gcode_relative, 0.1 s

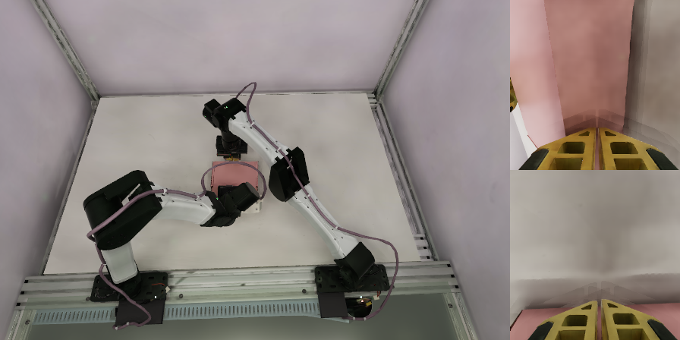R 412 23 34, 6 -1 -100, -6 -100 1, 0. L 272 31 32, 71 -4 -71, -71 5 -71, 0. Camera -179 -23 900, 53 -3 -85, -4 -100 1

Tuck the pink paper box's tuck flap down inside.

T1 G91 G1 X-0.7 Y-0.8 Z-0.8 A0.6 B-0.4 C-0.1 S0.0
